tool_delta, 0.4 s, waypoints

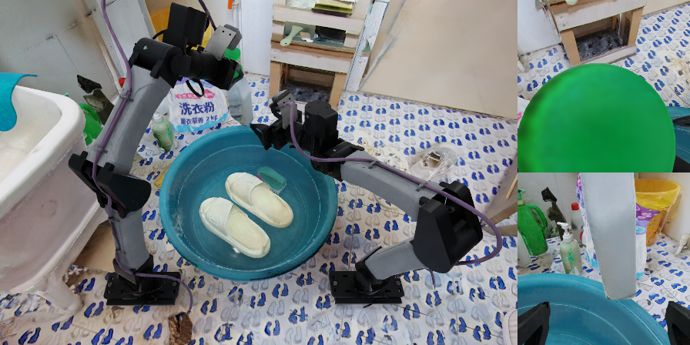R 23 542 555, -71 20 67, 69 1 73, 78. L -62 439 619, 51 57 64, 78 0 -62, 43. Camera 855, 1 82 57, 100 -1 0

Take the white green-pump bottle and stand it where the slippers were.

R500500500500500500501 L498498505501498499457
